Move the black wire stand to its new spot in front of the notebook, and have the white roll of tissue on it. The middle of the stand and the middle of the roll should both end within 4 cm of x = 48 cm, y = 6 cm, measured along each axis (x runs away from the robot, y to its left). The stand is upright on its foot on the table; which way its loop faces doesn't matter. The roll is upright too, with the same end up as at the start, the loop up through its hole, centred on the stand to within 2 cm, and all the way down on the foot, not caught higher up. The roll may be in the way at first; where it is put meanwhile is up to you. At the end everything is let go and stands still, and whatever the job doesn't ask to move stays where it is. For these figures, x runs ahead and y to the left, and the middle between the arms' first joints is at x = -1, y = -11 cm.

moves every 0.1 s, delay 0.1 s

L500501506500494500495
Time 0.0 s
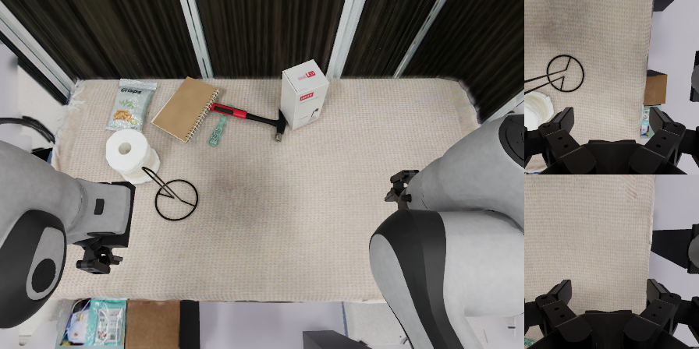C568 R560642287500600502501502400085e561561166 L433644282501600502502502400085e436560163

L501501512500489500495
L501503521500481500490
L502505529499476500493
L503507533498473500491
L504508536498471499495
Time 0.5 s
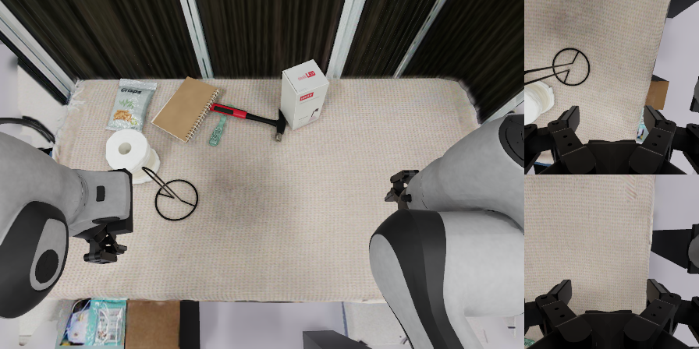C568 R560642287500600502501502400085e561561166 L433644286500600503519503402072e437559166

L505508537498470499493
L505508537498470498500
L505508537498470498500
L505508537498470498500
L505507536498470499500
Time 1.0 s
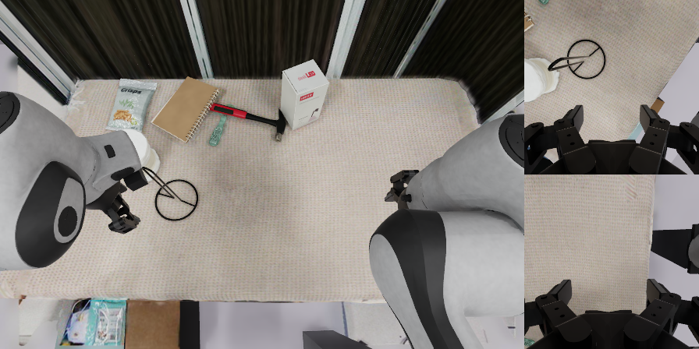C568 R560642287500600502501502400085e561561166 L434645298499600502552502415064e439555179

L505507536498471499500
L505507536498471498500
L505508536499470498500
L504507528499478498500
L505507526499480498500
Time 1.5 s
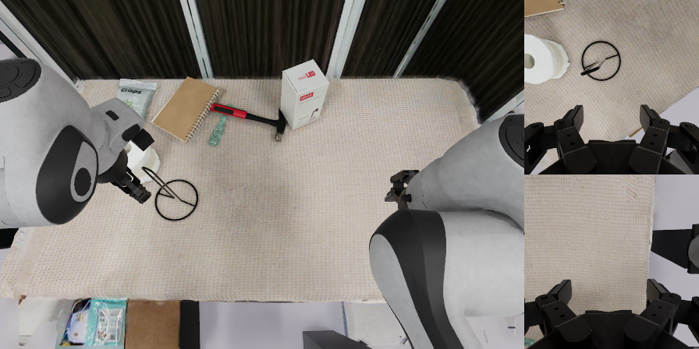C568 R560642287500600502501502400085e561561166 L434646308499600501578502437064e440553191

L505506524499482498500
L505506523499482498500
L504505520499486499500
L504506518499488499500
L503505516499489499500
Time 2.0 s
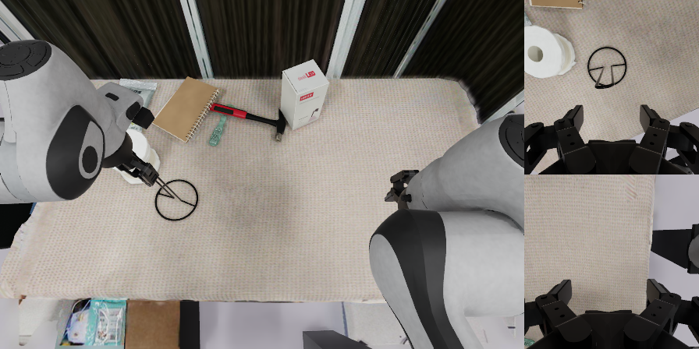C568 R560642287500600502501502400085e561561166 L435647315499600501588501453064e439552199

L503505515499489499500
L502505515500489499500
L502505515500490499500
L502505513500492499500
L502505510499494500500
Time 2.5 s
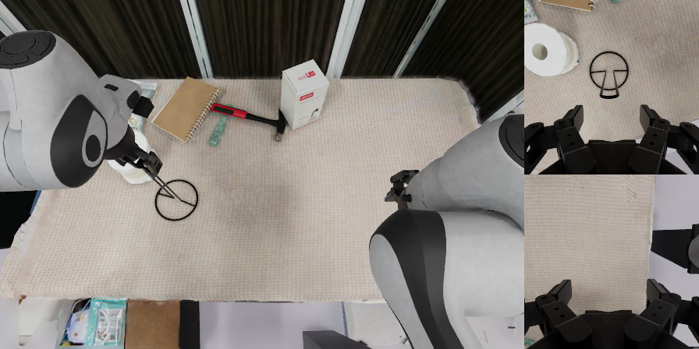C568 R560642287500600502501502400085e561561166 L435648318500600501593501463064e439552202

L502505508499496500500
L502504506499497500500
L502504505
L501504504
L501503504
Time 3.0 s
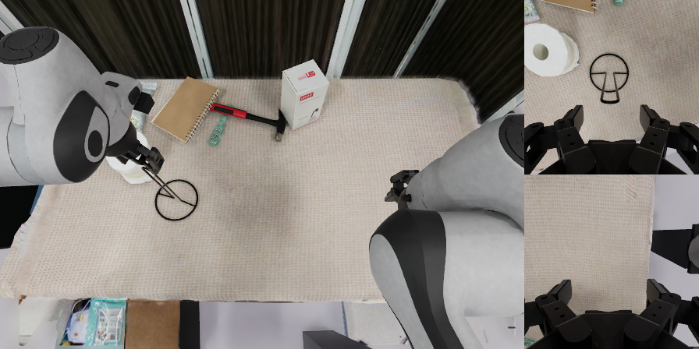C568 R560642287500600502501502400085e561561166 L436648320500600500594500466064e439552204

L500503503
L500501502
hold
hold
hold
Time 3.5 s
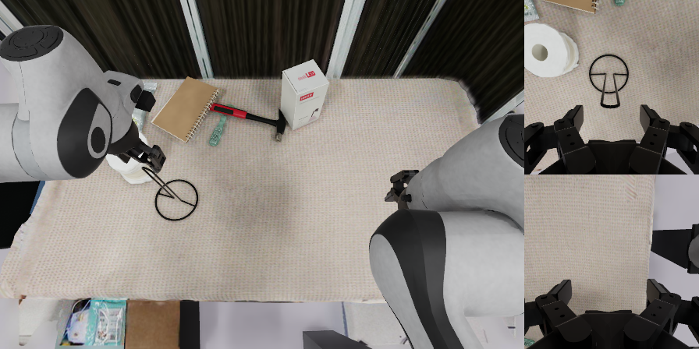C568 R560642287500600502501502400085e561561166 L436649321500600500595500468064e438552206

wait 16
L499510499500501500494
L498520499500501500494
L498527499500501500489
L499530502501501500493
L499529504501501499495
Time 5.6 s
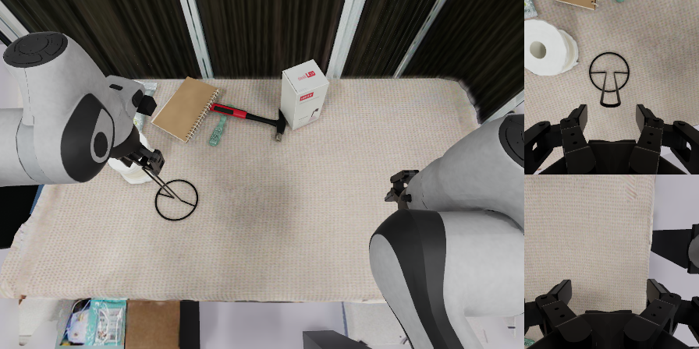C568 R560642287500600502501502400085e561561166 L435652320499600499595500467053e438552206

L500524505
L500520505501501499495
L500518506502501499495
L500516506
L500516505
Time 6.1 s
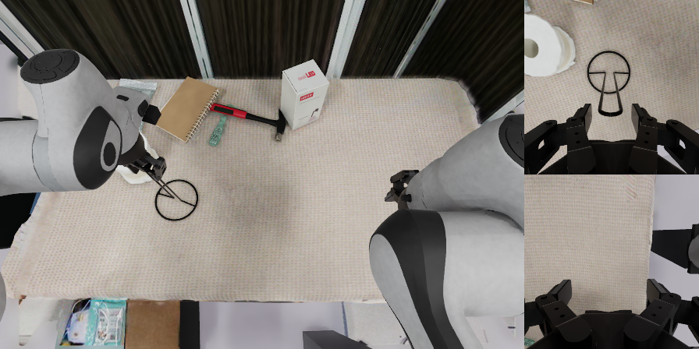C568 R560642287500600502501502400085e561561166 L435658320500600498595500467046e438553209

L500516505
L500516505
L500513505
L500510505
L500508505501501500460
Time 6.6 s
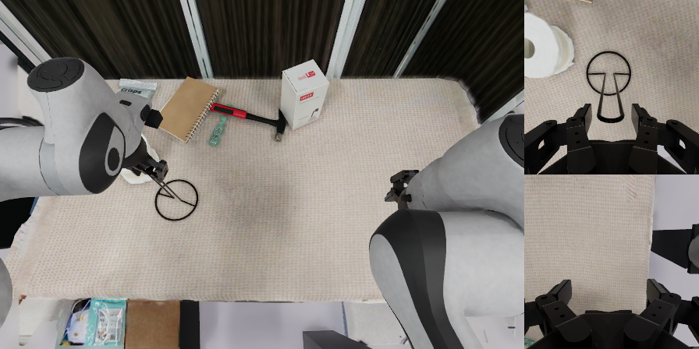C568 R560642287500600502501502400085e561561166 L435662320500600499595500467046e438553210

L500507506501501500460
L500506505501501500460
L501505503501501500467
L501504502500501500472
L501504501500501500472
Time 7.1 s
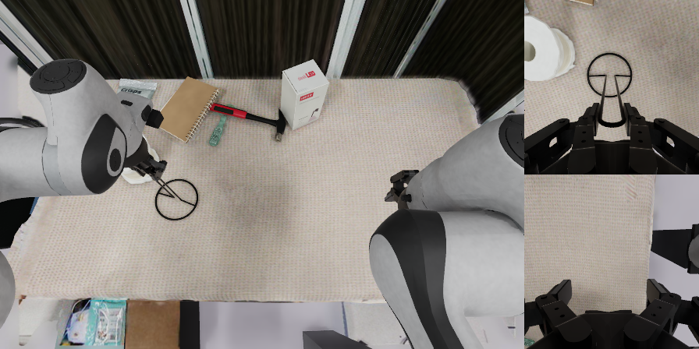C568 R560642287500600502501502400085e561561166 L435663321500600500594500467028e437553211

L501504501500500500472
L500504501
L500504501
L500504500
L500504500
L500504500
L500504500
L500504500
L500504500
L500504500
L500504500
L500504500
L500504500
L502491500500505500490
L503478499500510500490
L506471498499517500490
L509464497499522500490
L513465495499525500490
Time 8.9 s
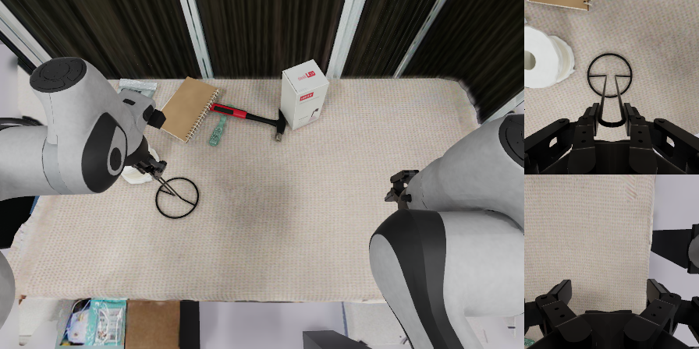C568 R560642287500600502501502400085e561561166 L436661322500600501590501457028e438553210

L515469493499526500490
L516475491498527499490
L516480490498527499490
L516483490498527499490
L516485490498527499490
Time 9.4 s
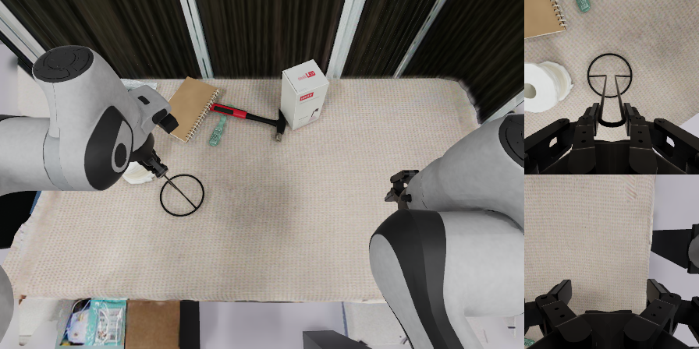C568 R560642287500600502501502400085e561561166 L441656321499600502572502430028e439552207

L517487489498527499490
L516489489498526499490
L513497489498521499490
L509503489498515499490
L506507490498511499490
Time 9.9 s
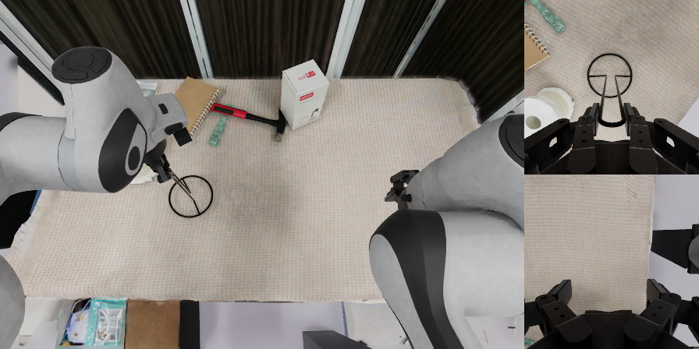C568 R560642287500600502501502400085e561561166 L446656320499600501547502412028e439552207

L504507493499508499490
L503506496500505499490
L502505498
L502504499
L501503499
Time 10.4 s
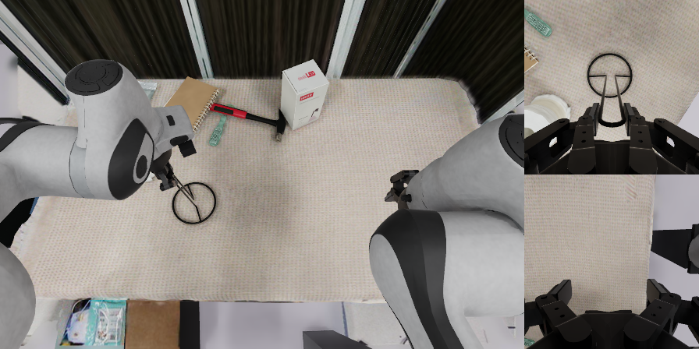C568 R560642287500600502501502400085e561561166 L447661318499600500540500408028e439553208

L501503499
L501501499
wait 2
L501500498
L501500498
L501500498
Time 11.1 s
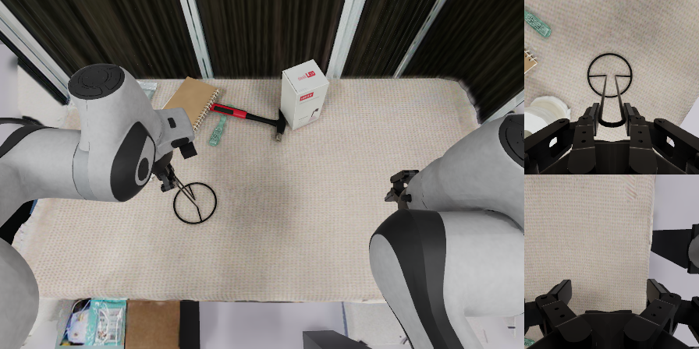C568 R560642287500600502501502400085e561561166 L447662318499600500539500408028e439553209

L501500498
L501500498
L501500498
R500500500500500500487 L501500498500500499540
R500500500500500500487 L501500498500500499540
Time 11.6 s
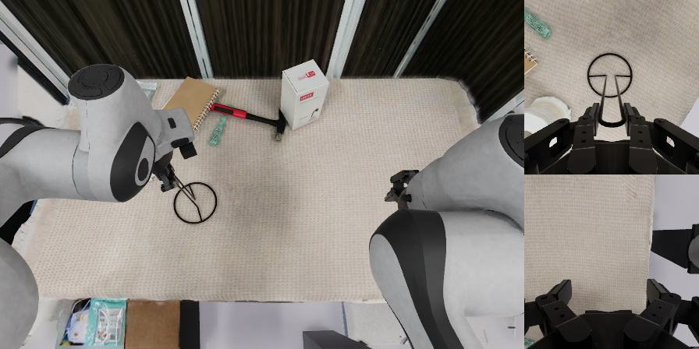C568 R560642287500600502501502400083e561561166 L447662318499600500539500408028e439553209

R500500500500500500491 L501500498500500499540
L500498499500500499535
L500496501500499499527
L500495502500499499518
L500495502500499499509
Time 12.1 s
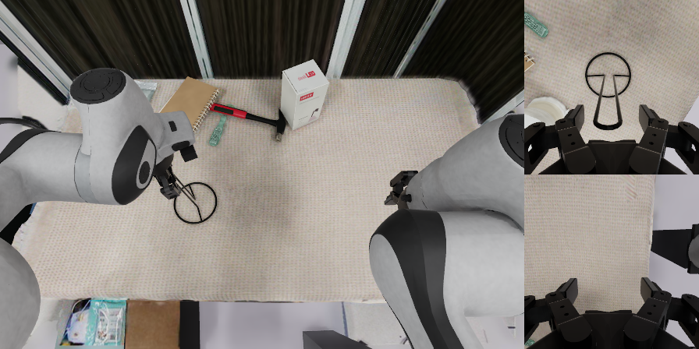C568 R560642287500600502501502400072e561561166 L447664318499600500539500408067e439553209

L501495501
L501496501
L501497501
L501498501
hold
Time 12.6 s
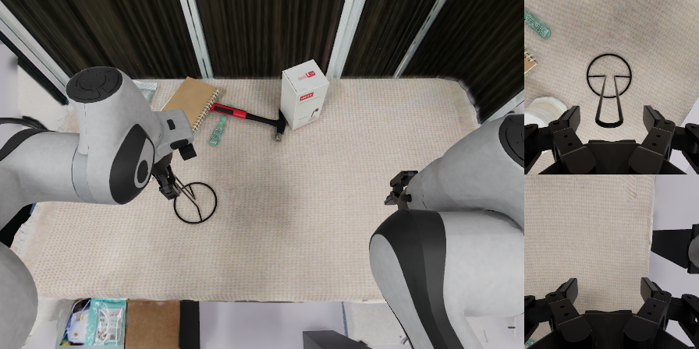C568 R560642287500600502501502400072e561561166 L447663318500600501539501408072e439553208

hold
hold
R487504507500499502500 L499492499
R475508515499498504500 L499484499
R472508516499498504500 L499483500
R464511521498498506500 L496481500500500499500
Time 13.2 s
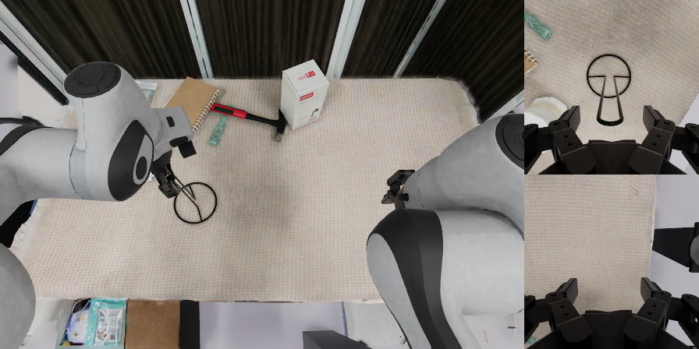C568 R558642288499600503502503400072e561560167 L448661318500600500539500408072e439553208

R460513524498498507500 L494481500
R455514528498498508500 L492480500501500498500
R463512523498499506500 L493484500
R462512524497499506500 L492486500501501498500
R460512525497499506500 L490488501501501497500
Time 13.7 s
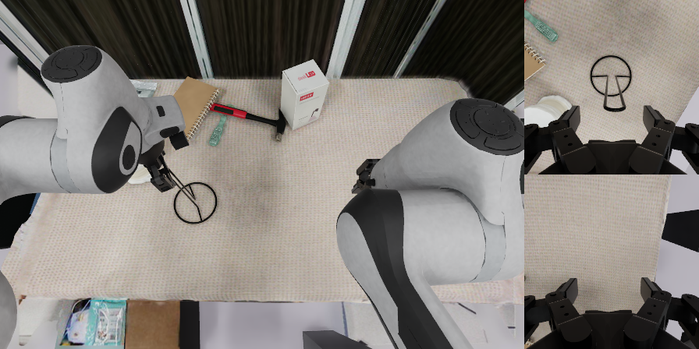C568 R546646294492600502505502400072e562557176 L446654319502600501539500408072e438552205

R455513528497498507500 L488488502501500497500
R462512524498499506500 L489491501
R461513524497499506500 L487493502501500497500
R460513525497499507500 L485495503501500495500
R455514528497498508500 L482496504501501494500
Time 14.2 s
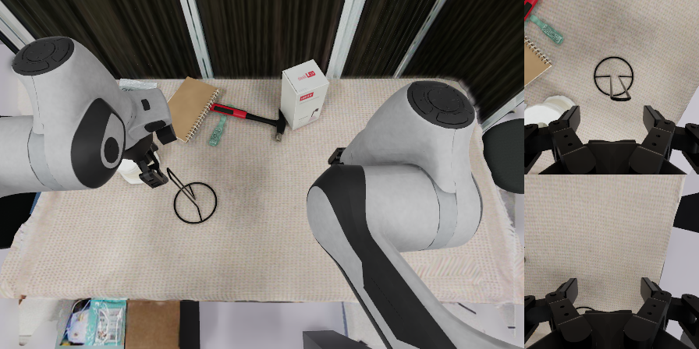C568 R533649301486599500508501400072e562553188 L444651321507600503538500408072e438552204

R462512524498498507500 L484497503501500496500
R461513525498498507500 L482500505502500495500
R460514526498497507500 L482503506502501494500
R456514528498497508500 L479505508503501493500
R463512523498497507500 L481506508502500495500
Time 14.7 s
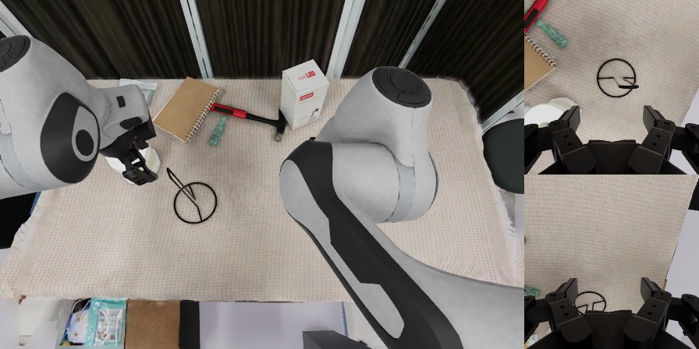C568 R520653309478598497509500400072e560552200 L438649322515599505537499407072e436552204

R461513525498496507500 L478510510503500494500
R459514526498496508500 L477514513503500493500
R455515529499496509500 L474516516504501492500
R463513524499496507500 L476515515504500494500
R462515525499496507500 L475516516504500494500
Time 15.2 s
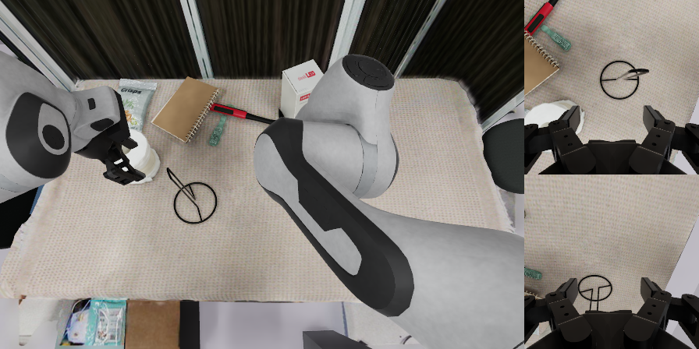C568 R507656316471595495513499401072e557553212 L431651323525597507535498407072e434552207

R459515526498496507500 L475516517504500494500
R455515529499496508500 L473517518504500493500
R462513525499497507500 L476516516503500495500
R461514526499497507500 L474517517503500495500
R459515526499497508500 L474517517503500495500
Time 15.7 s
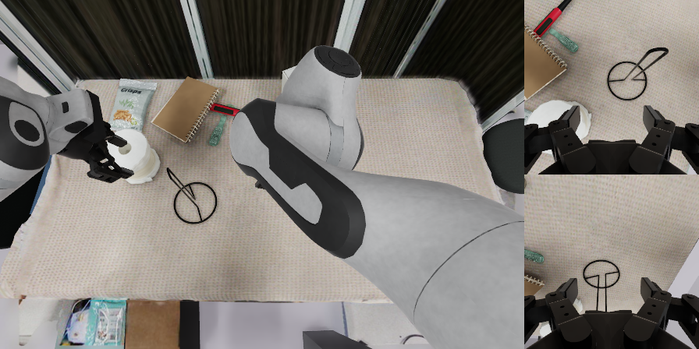C568 R495660323464593492516498401072e553555223 L424655327534593511534498406072e432553213

R455515529499496508500 L472518517503500494500
R462513524499497507500 L475516514502500495500
R460514526499497507500 L474516514502500495500
R458515527499497507500 L474516514502500494500
R454516530499496508500 L473517514502501493500
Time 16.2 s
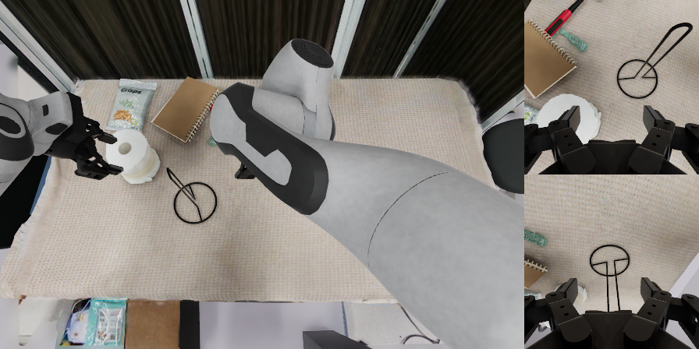C568 R483664330458590490519498402072e548559234 L416660331541590515534500406072e429555219

R461514525499497507500 L477515511501501495500
R460515526499497507500 L476516511500501495500
R458515527499497507500 L475516512500501495500
R454515529499497508500 L473517513501501494500
R461513524499497507500 L476515511500500495500
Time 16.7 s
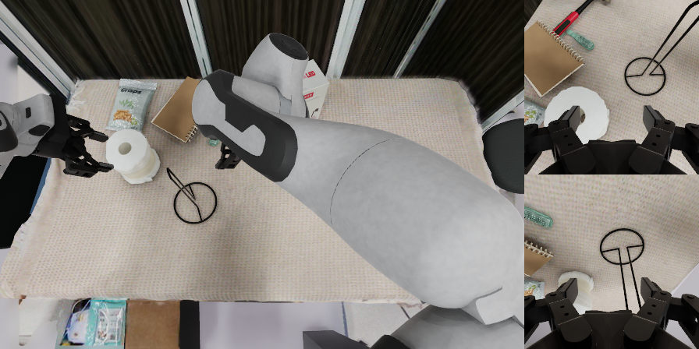C568 R470667337453587487522498402072e544565245 L408663334547586517533501406072e425557226

R460514525499497507500 L475517511500500495500
R458515526499497507500 L474517512500501495500
R454515528499496508500 L472518513501501494500
R460513523499497507500 L476517511500501495500
R459515523498496507500 L475519511500500495500
